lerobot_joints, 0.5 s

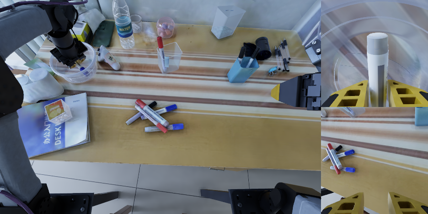R joints -11 62 66 -69 -31 -8, 241 -272 229, 46 43 -78, 16 -90 -41, 22. L joints -2 133 111 -57 -12 -46, 497 327 45, 21 21 -96, 71 -71 0, 16. Camera 56 10 545, 43 -2 -90, -2 -100 1
{"right_j1.pos": -11.0, "right_j2.pos": 62.5, "right_j3.pos": 66.4, "right_j4.pos": -69.0, "right_j5.pos": -30.9, "right_j6.pos": -7.7, "right_grip.pos": 23, "left_j1.pos": -1.7, "left_j2.pos": 132.6, "left_j3.pos": 111.1, "left_j4.pos": -56.9, "left_j5.pos": -12.2, "left_j6.pos": -45.7, "left_grip.pos": 17}

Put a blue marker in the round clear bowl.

{"right_j1.pos": -11.0, "right_j2.pos": 62.5, "right_j3.pos": 66.4, "right_j4.pos": -69.0, "right_j5.pos": -30.9, "right_j6.pos": -7.7, "right_grip.pos": 22, "left_j1.pos": -1.6, "left_j2.pos": 132.5, "left_j3.pos": 110.7, "left_j4.pos": -56.9, "left_j5.pos": -11.5, "left_j6.pos": -45.4, "left_grip.pos": 0}
